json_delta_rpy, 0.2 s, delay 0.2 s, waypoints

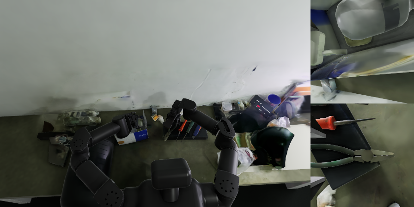R 529 -84 122, 3 5 -100, 54 84 5, 64. L 540 160 128, 30 -34 -89, 94 -4 34, 48. Camera -102 43 1290, 57 -1 -82, -5 -100 -2

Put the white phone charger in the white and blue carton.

{"right": {"position": {"x": 0.9, "y": -0.3, "z": -0.6}, "rotation": {"roll": -0.1, "pitch": 0.2, "yaw": -0.2}}, "left": {"position": {"x": -2.0, "y": 0.1, "z": -60.0}, "rotation": {"roll": 0.2, "pitch": 0.4, "yaw": -0.1}, "grip": 0.04}}
